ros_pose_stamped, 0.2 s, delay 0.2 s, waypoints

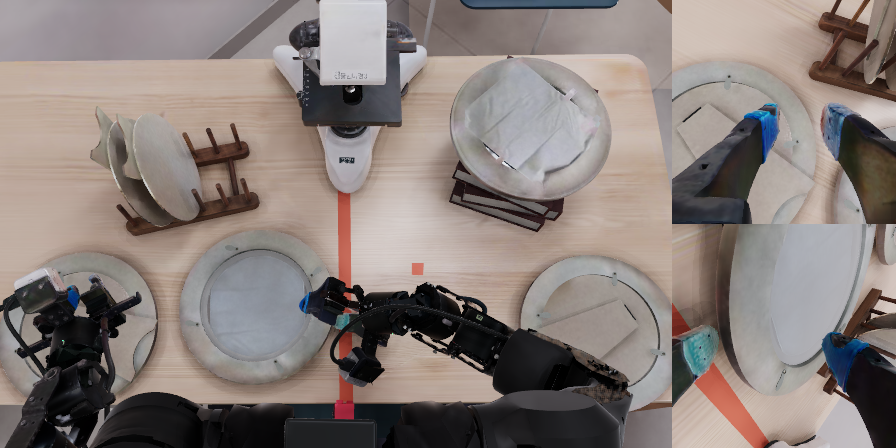R 210 32 46, 16 72 -67, 16 66 74, 69. L 231 347 153, 78 24 -58, 40 -91 15, 26. Camera 7 3 998, 34 1 -94, -2 -100 -1
right_pose: {position: {x: 0.2101, y: 0.0315, z: 0.0461}, orientation: {x: 0.104, y: 0.909, z: 0.402, w: 0.039}}
right_gripper: {position: 0.0689}
left_pose: {position: {x: 0.2308, y: 0.3469, z: 0.1531}, orientation: {x: -0.863, y: -0.215, z: -0.456, w: 0.027}}
left_gripper: {position: 0.0264}

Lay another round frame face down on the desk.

right_pose: {position: {x: 0.2064, y: 0.0200, z: 0.0379}, orientation: {x: 0.102, y: 0.933, z: 0.342, w: 0.035}}
right_gripper: {position: 0.0696}
left_pose: {position: {x: 0.2295, y: 0.3478, z: 0.1521}, orientation: {x: -0.864, y: -0.211, z: -0.457, w: 0.028}}
left_gripper: {position: 0.0253}
